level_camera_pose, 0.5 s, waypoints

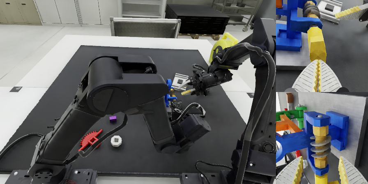R 222 426 515, -87 50 1, 50 87 -1, 35. L 178 453 405, 20 28 94, 96 -24 -14, 0. Camera 522, 2 65 76, 100 -4 0
R556606379413550501550587499035 L544613351520528594596476486000

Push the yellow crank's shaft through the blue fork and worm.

R556606379413550501550587499034 L544613354520527594596475487000
